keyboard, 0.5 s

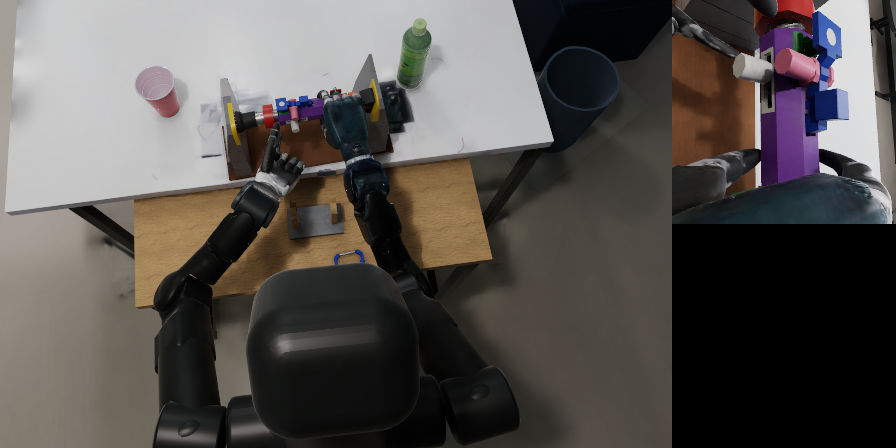R -44 1022 604, -57 62 54, -10 -71 70, 41, tips -20 93 157, -25 154 172, -25 101 110, -42 106 103, -57 111 98. L -135 1038 564, 14 -23 96, -3 97 23, 68, tips 7 82 167, 2 159 184, 26 102 112, 42 102 104, 58 110 101. Camera 1219, -1 95 33, 100 1 0

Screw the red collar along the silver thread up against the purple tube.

R> x41 L> a2 r7 w10 k20 l4 z7
